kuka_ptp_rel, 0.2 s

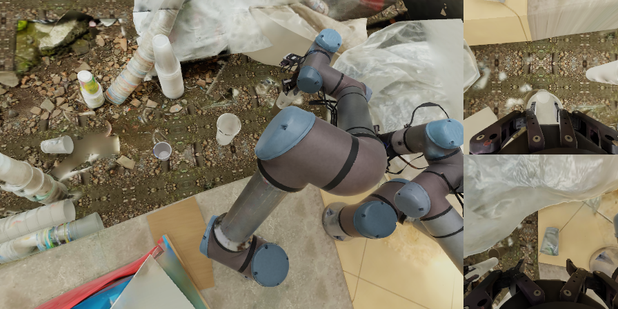R joints -78 -39 -144 -77 90 -74, 231 -273 334, 18 6 -98, -98 6 -17, 88. L joints 45 -60 90 -119 -90 -36, 555 -173 238, 0 1 -100, 14 99 1, 39. Camera 173 378 1125, 21 -24 -95, -33 -93 16

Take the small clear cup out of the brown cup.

L: PTP_REL {A1 0.73, A2 -1.68, A3 9.01, A4 -7.49, A5 0.44, A6 0.95}
L: GRIP(79.7)
